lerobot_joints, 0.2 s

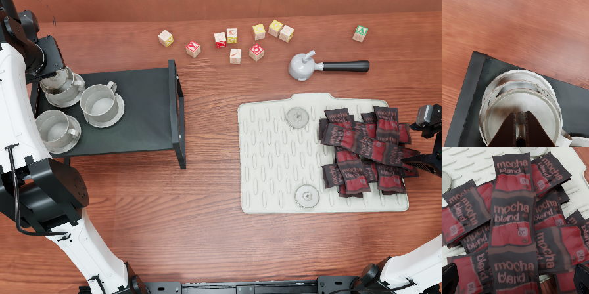R joints -39 110 84 -78 -38 -110, 300 -369 138, 26 58 -77, 91 -41 -1, 83. L joints 19 123 132 -76 0 0, 463 410 240, 37 13 -92, 33 -94 0, 6. Camera 25 36 895, 35 2 -94, -3 -100 -3
{"right_j1.pos": -38.9, "right_j2.pos": 109.7, "right_j3.pos": 84.1, "right_j4.pos": -78.1, "right_j5.pos": -37.7, "right_j6.pos": -110.3, "right_grip.pos": 82, "left_j1.pos": 19.1, "left_j2.pos": 122.7, "left_j3.pos": 132.2, "left_j4.pos": -76.2, "left_j5.pos": -0.4, "left_j6.pos": -0.1, "left_grip.pos": 6}

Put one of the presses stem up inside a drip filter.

{"right_j1.pos": -38.9, "right_j2.pos": 109.7, "right_j3.pos": 84.1, "right_j4.pos": -78.1, "right_j5.pos": -37.7, "right_j6.pos": -110.3, "right_grip.pos": 81, "left_j1.pos": 19.1, "left_j2.pos": 123.1, "left_j3.pos": 132.0, "left_j4.pos": -76.2, "left_j5.pos": -0.6, "left_j6.pos": 0.1, "left_grip.pos": 0}
